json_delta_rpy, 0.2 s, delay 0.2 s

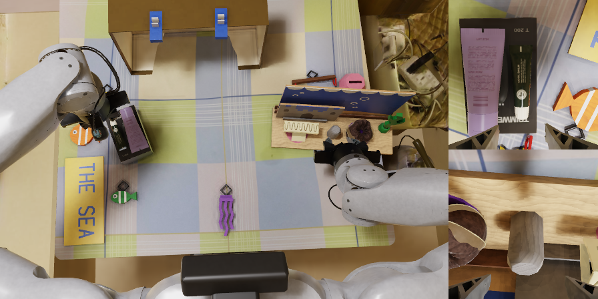R 331 -271 80, 62 -4 -78, 5 100 -2, 41. L 383 261 160, 0 0 -100, -33 94 -1, 26. Camera 91 11 1116, 22 -1 -98, -5 -100 0

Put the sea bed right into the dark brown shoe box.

{"right": {"position": {"x": -0.3, "y": 0.6, "z": -2.5}, "rotation": {"roll": 0.0, "pitch": -0.1, "yaw": -1.5}, "grip": 0.50}}
